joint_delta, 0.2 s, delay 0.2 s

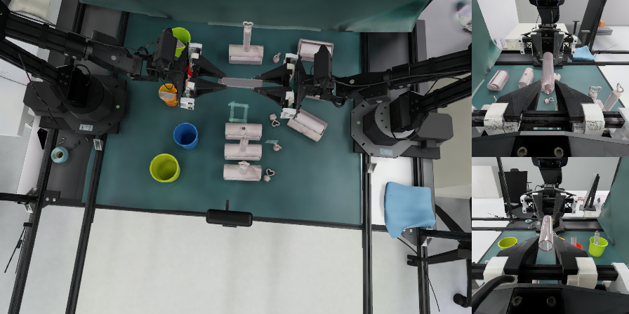R joints 1 -15 55 1 -40 -2, -1 -44 256, 0 100 0, 100 0 0, 20. L joints 1 -18 51 5 -26 -4, -1 41 257, -2 -99 -14, -100 2 1, 19. Camera -315 -9 901, 20 1 -98, 8 -100 1

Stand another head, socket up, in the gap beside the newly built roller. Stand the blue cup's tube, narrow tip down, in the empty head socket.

R500500500500500500481 L500500500499500500523
